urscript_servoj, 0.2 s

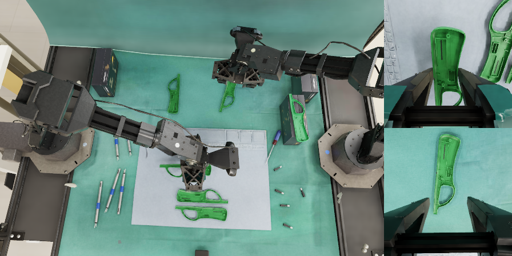R joints -24 16 8 -12 62 78, 207 -88 97, 20 0 -98, -12 -99 -2, 49. L joints -9 23 6 0 62 -13, -70 37 53, 0 1 -100, -100 -7 0, 30. Camera -236 27 890, 33 2 -94, 5 -100 0
servoj([-0.4251, 0.2861, 0.1340, -0.2011, 1.0807, 1.3539]) # right
rq_move(62) # right
servoj([-0.1490, 0.4027, 0.0987, -0.0043, 1.0784, -0.2298]) # left
rq_move(135) # left

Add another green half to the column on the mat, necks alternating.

servoj([-0.4748, 0.3903, 0.0509, -0.2239, 1.0866, 1.4361]) # right
rq_move(60) # right
servoj([-0.1836, 0.5056, -0.0515, -0.0013, 1.1101, -0.2021]) # left
rq_move(180) # left
